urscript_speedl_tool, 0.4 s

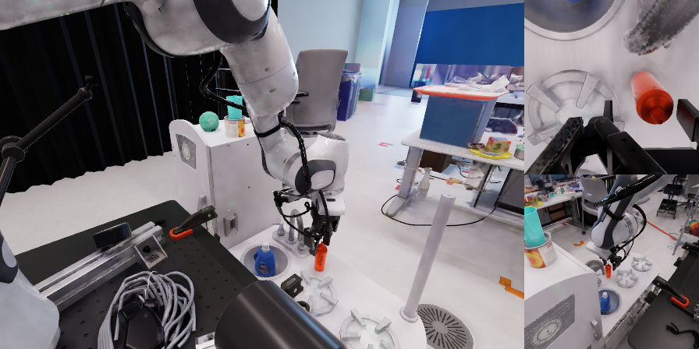R 171 529 609, -1 100 0, 73 1 68, 62. Camera 619, 0 43 90, 100 0 0

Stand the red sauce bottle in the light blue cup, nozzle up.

speedl(in_tool([0.001, 0.000, 0.002, 0.00, 0.00, 0.00]), a=5)
rq_move(74)
